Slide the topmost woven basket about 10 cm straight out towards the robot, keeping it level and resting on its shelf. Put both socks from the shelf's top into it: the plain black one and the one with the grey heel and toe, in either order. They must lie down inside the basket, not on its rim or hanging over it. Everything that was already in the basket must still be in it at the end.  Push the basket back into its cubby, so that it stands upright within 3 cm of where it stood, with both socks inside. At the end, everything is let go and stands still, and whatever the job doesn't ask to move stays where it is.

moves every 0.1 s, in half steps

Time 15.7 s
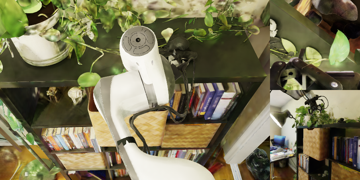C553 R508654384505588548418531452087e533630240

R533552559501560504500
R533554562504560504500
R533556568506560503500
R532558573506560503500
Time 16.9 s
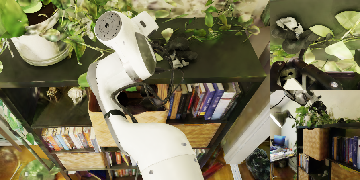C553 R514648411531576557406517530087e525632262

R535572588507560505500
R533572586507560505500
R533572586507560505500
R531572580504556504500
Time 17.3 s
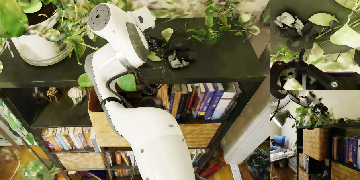C553 R517647421541572555416508553087e522637274

R526572566500546503500
R522572559499540501500
R523570552497538500500
R524570546499536499500
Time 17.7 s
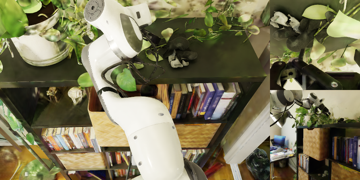C553 R518647427547572552425501566087e518642284

R524572543497532497500
R523574539494528497500
R524574535494526497500
R524574535494526497500
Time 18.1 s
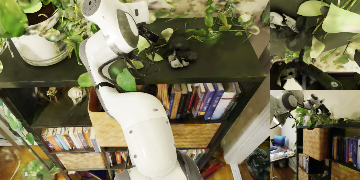C553 R518647431549571550430497572087e516647291

R526574534494528497500
R524574529493524495500
R522574526493520495500
R522576521492516494500
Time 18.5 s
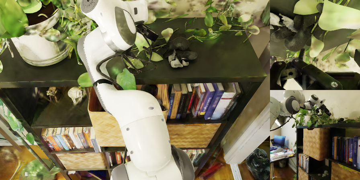C553 R518646433551571549434495575087e514652296

R523576516490514493500
R525576512489514494500
R524576511489514494500
R519566512492512494500
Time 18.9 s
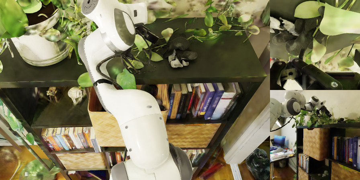C553 R520652434554571545437498578087e513654298

R514544509494508497500
R508520503
R503500497
R502490496
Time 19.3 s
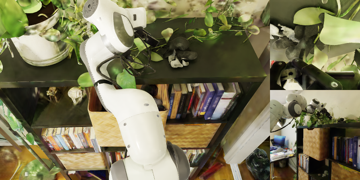C553 R521656435556571542440500580087e512656300

R502492496
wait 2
R499504499
R499504499
R499504499
R499504499
R499504499
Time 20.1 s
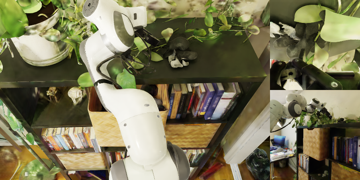C553 R522655435556571543440500580087e513656301

R499504499
R499504499
hold
hold
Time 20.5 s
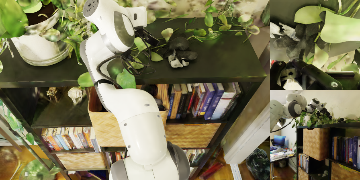C553 R522656435556571542440500580087e513656301

hold
hold
hold
R511518509
R525538521
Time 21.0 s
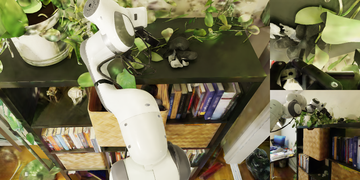C553 R522657435556572542439501579087e513656300

R538558533501502499500
R545572540
R540564537504504499500
R530554529506504500500
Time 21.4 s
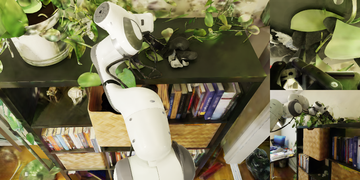C553 R529667440557572541439502580087e516656301

R523544525506504500500
R515538519506504500500
R511534515506504500500
R507532510506504500500
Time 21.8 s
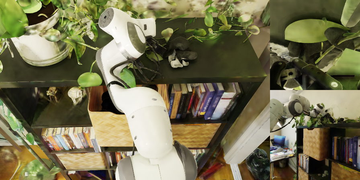C553 R531674442556572540440502580087e517655301

R505530509507502499500
R505518506507502499500
R507510505504502499500
R507510502504504499460
